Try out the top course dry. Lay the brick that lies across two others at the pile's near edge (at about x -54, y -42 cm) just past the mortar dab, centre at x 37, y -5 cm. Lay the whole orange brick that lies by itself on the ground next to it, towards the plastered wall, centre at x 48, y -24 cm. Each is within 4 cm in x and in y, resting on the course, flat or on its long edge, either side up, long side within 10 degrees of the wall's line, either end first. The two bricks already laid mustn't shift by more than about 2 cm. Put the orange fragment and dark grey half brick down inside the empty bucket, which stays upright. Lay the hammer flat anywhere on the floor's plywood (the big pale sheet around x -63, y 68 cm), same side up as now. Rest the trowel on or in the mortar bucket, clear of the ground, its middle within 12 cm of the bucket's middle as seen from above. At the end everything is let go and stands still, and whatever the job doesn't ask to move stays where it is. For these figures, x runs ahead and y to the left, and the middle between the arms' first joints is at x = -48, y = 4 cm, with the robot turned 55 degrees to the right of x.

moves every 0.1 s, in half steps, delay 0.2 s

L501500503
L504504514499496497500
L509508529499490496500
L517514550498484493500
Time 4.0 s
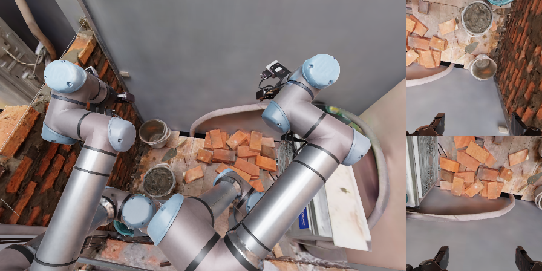C560 R565644374500587550400501499087 L415646374498588548400499497088

L523520574498478489500
L531528595496470486500
L539540619493464483500
L545554638493456478500
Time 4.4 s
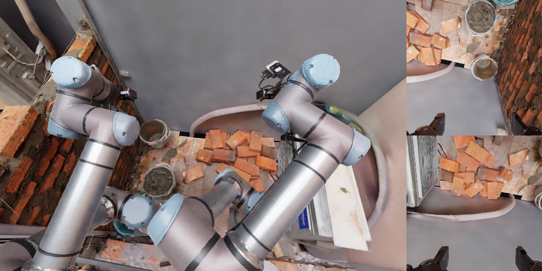C560 R565644374500587550400501499087 L417648381497588547401502490088

L550570655493450477500
L553590671492444474500
L557612683492440474500
L560634692490434473500
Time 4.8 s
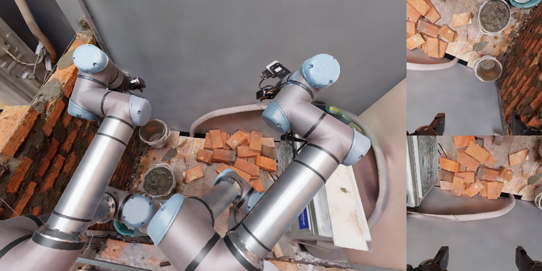C560 R565644374500587550400501499087 L421654395497590544404509475088

L562660699491430471500
L546630654493446478500
L546652654493442478500
L546676654491438478500
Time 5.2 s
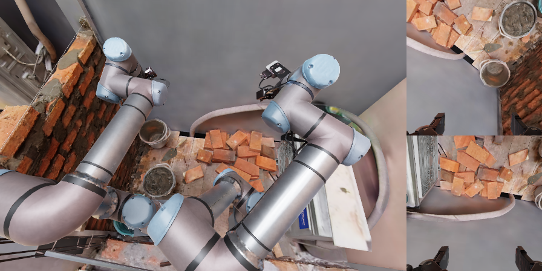C560 R565644374500587550400501499087 L429671420496592539417518447088

L549714663490430475500
L540678630492442480500
L540706628492438480500
L538732623492434480500
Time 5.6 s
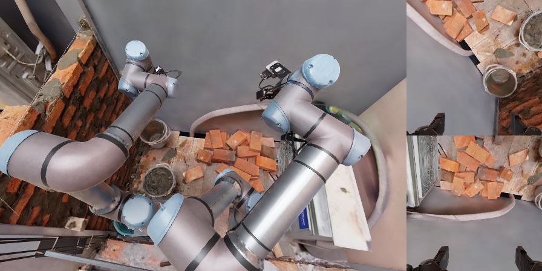C560 R565644374500587550400501499087 L435692438495594534435523427088

L528690596493446483500
L528726596493440483500
L526756589491434482500
L519710568494446485500
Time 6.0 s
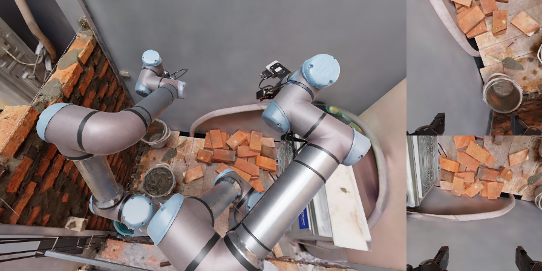C560 R565644374500587550400501499087 L439713450494595530454524414088

L519746562493438485500
L514774551493434485500
L510724537494446487500
L508756526494440487500
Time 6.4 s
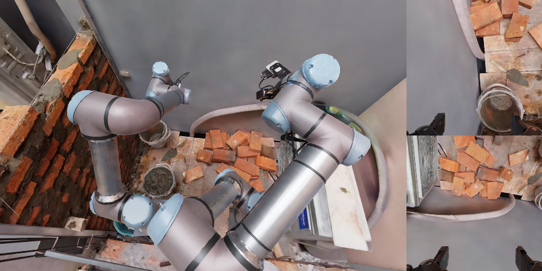C560 R565644374500587550400501499087 L441741459494596526478524405088

L502780511492436487500
L501726504495448490500
L497752490493442489500
L492768474493438489500
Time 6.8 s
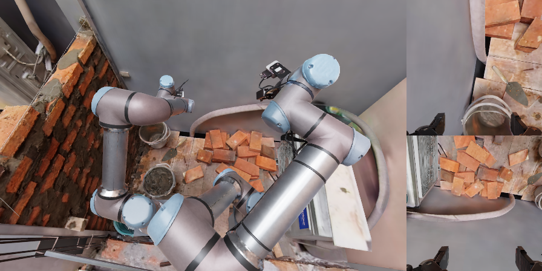C560 R565644374500587550400501499087 L442771463493597521504522402088

L492716474494450492500
L487736457494446492500
L484746444494444492500
L485696451496456494500
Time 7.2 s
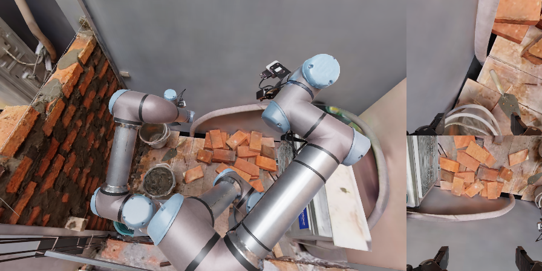C560 R565644374500587550400501499087 L442801461493598517528518406088

L482710437496452494500
L479714425496450494500
L475722413494448494500
L472722404494446494500
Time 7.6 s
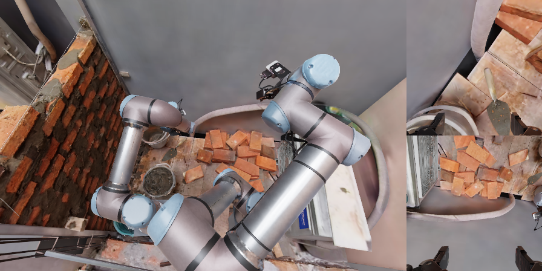C560 R565644374500587550400501499087 L440830454492599513549515414088

L473706402495450496500
L474684404495456496500
L477654414497462497500
L481622428497470497500
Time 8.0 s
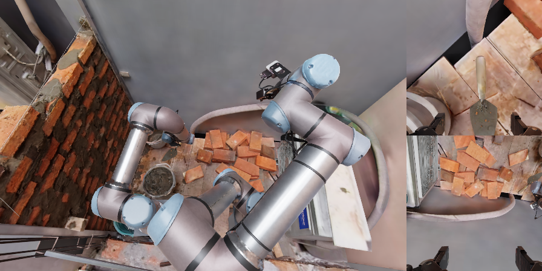C560 R565644374500587550400501499087 L437855443492599509567512426088

L485586446498478499500
L488556466498486499500
L494532481500492500500
L497516490
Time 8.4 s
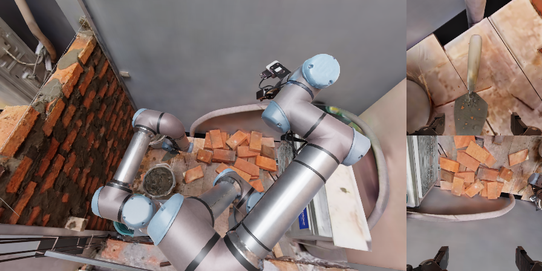C560 R565644374500587550400501499087 L435868436492599507574511434088

L498508495
L499504497
hold
hold
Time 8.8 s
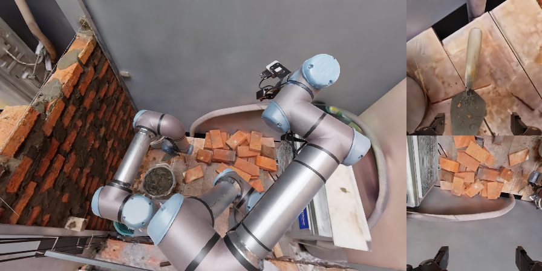C560 R565644374500587550400501499087 L434871434492599507576510436088

hold
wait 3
L499512504500500500476
L495522507500500500476
L494534511500500500476
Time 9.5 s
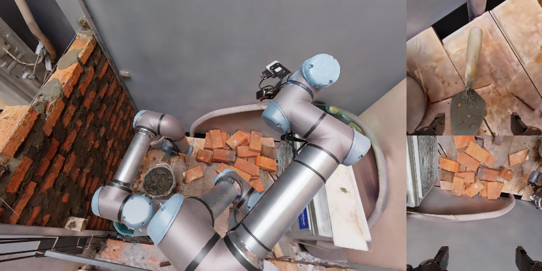C560 R565644374500587550400501499087 L434871434492599507576511436088

L494540513
L491544514500500500485
L491546514
L491546514
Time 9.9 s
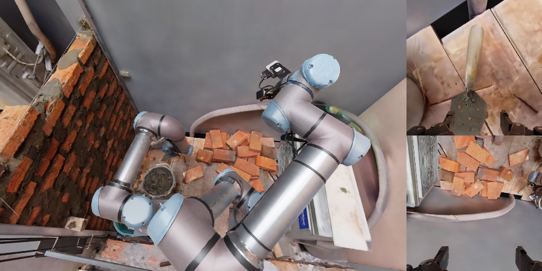C560 R565644374500587550400501499087 L434875435492599507576511436064

L492542512
L494542513500500500476
L494542513500500500476
L493544514500500500476
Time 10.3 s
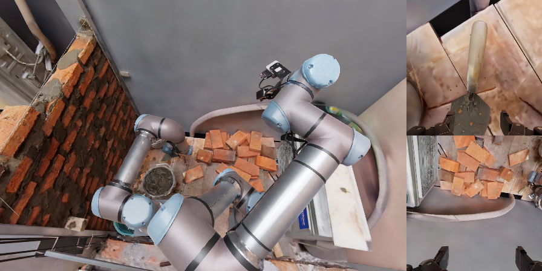C560 R565644374500587550400501499087 L433880436492599507576511436064

L491546514
L491546514500500500485
L491546514
L491546514
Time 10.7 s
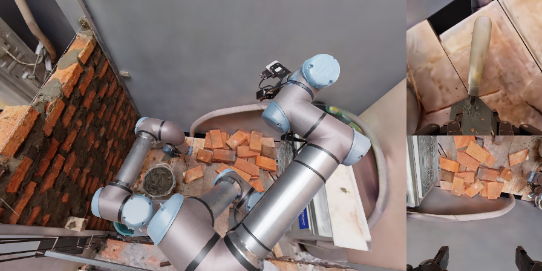C560 R565644374500587550400501499087 L432885437492599507576511436040

L493542514
L494542513
L495544509
L495546507
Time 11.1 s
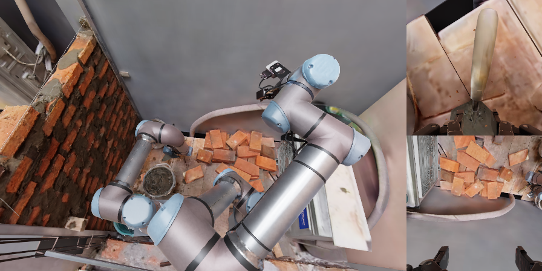C560 R565644374500587550400501499087 L431891439492599507576511436040

L496548505
L494548504
L494546504
L496534505
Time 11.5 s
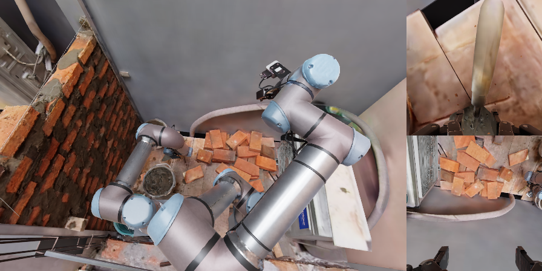C560 R565644374500587550400501499087 L431896440492599507576511436040

L497524503498500499460
L499514504498500499460
L499506502498500499460
hold
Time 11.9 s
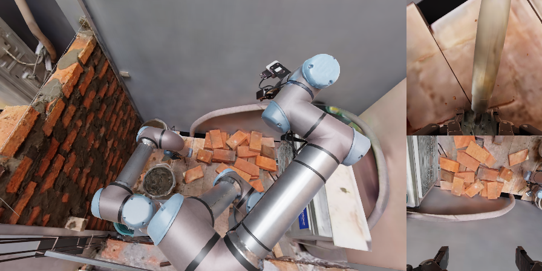C560 R565644374500587550400501499087 L430901440492599507576511436040

L499496497500500500469
L499492497500500500485
L500492500500500500487
L499492502500500500487
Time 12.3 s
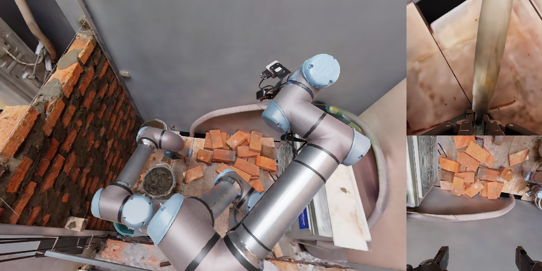C560 R565644374500587550400501499087 L430901440492599506576510436013

L501492504500500500487
L502492507
L502494507
L502494507
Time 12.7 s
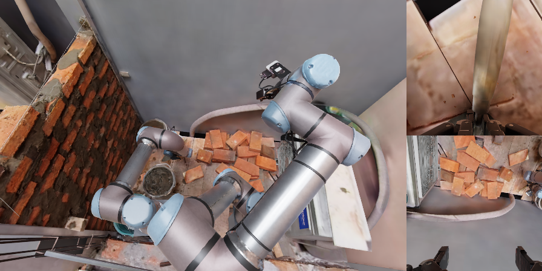C560 R565644374500587550400501499087 L430901439492599506576510436013

L501496504
L501488496
L503482486
L503474478
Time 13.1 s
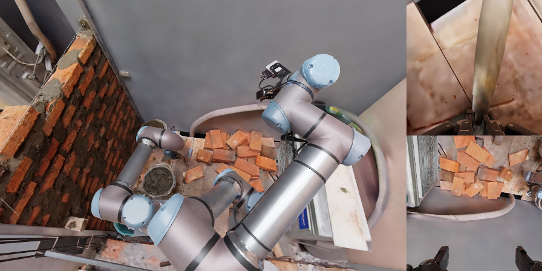C560 R565644374500587550400501499087 L430900440492599506576510436013

L505470472
L507466468
L507464468
L507464467
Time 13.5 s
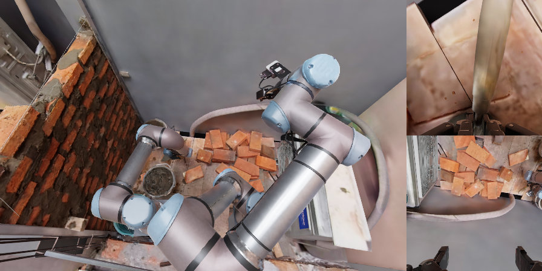C560 R565644374500587550400501499087 L430897437492599506576510436013

L507466468
L506476477
L503484484
L503492491
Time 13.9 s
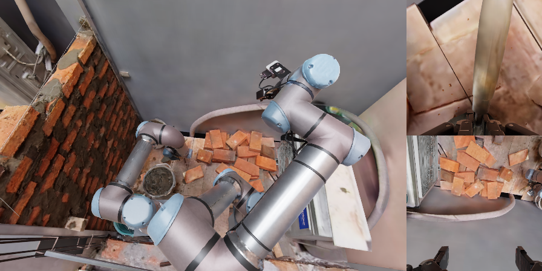C560 R565644374500587550400501499087 L431893434492599506576510436013

L502496494
hold
hold
hold
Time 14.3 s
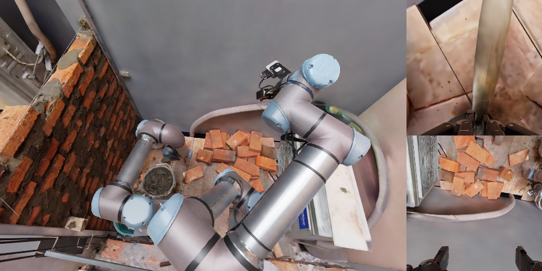C560 R565644374500587550400501499087 L431891433492599506576510436013

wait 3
L499498497500502500490
L493484491501510498490
L486464478499520497490
L478436467497534497490
L466410450498546495490
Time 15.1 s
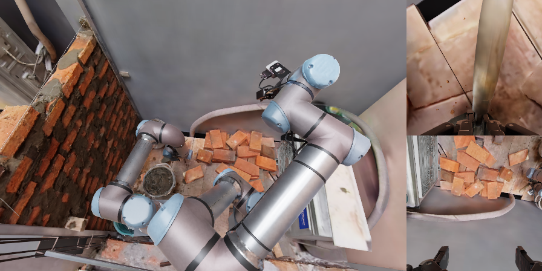C560 R565644374500587550400501499087 L431891432492599506575510435013

L460386433496558494490
L455364417496568492490
L452348401498574493490
L450336387499578491490
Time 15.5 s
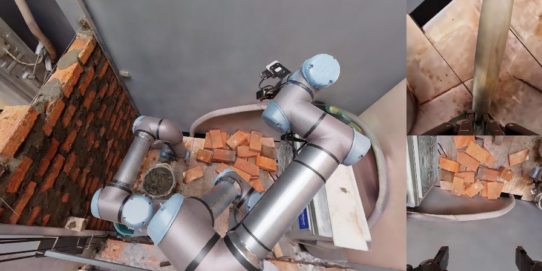C560 R565644374500587550400501499087 L428881427495600506563508423013

L451330377501580492490
L455332374501578492490
L458340376503572492490
L464356384503564492490
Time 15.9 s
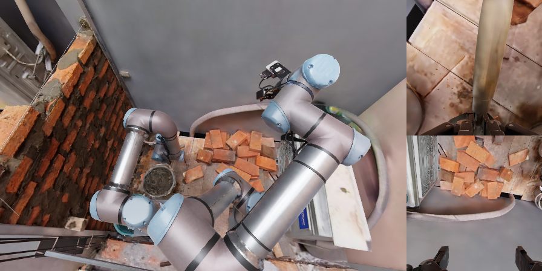C560 R565644374500587550400501499087 L422860412501600506532506405013

L471378401504552495490
L479410425504540495490
L487440451503526497490
L493466472501514498490
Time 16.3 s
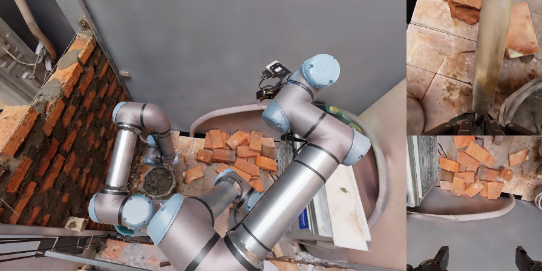C560 R565644374500587550400501499087 L418845400505600507509506401013

L496482486501508498490
L498492493
L497496497
hold
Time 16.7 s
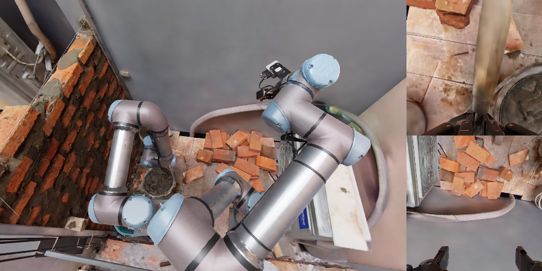C560 R565644374500587550400501499087 L417840396506600507501507400013

L499506485500504500490
L504522446498518499490
L508542391499538497490
L513560327497558497490
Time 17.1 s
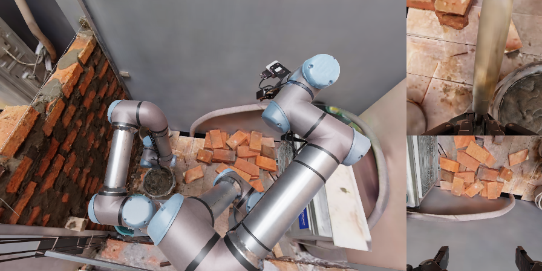C560 R565644374500587550400501499087 L417839395507599507499507400013

L515564279498576495490
L515552249498586493490
L512536299499568496490
L510518307500568494490
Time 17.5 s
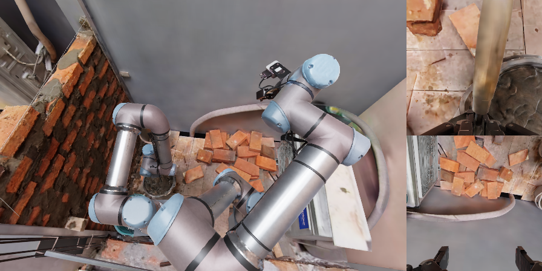C560 R565644374500587550400501499087 L418845378509599505479507402013

L506504329500560494490
L504498360499550496490
L503496399499536496490
L503498437501522498490
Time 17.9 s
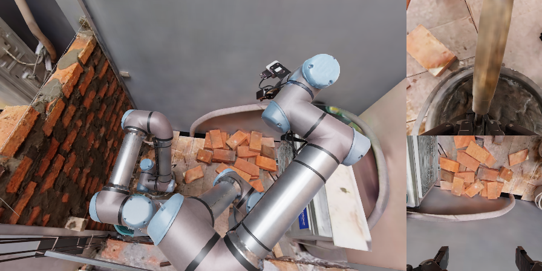C560 R565644374500587550400501499087 L419848352513599502450508414013

L502500465501512498490
L500502481500506500490
L499502489
L500502494
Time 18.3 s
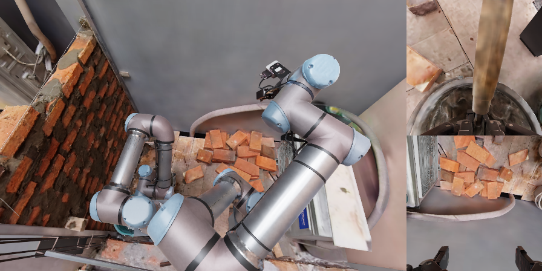C560 R565644374500587550400501499087 L419847345514599501442509419013

L499502496
hold
hold
hold
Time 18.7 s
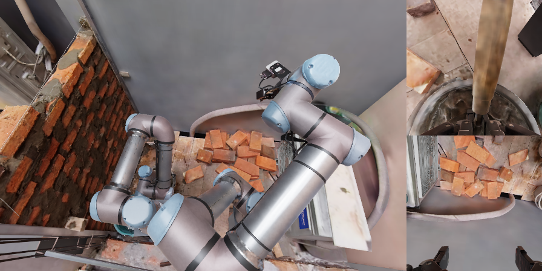C560 R565644374500587550400501499087 L419848344514599500441509419013

L499512502
L499524502
L501536503
L501544503
L501548503
L501548503
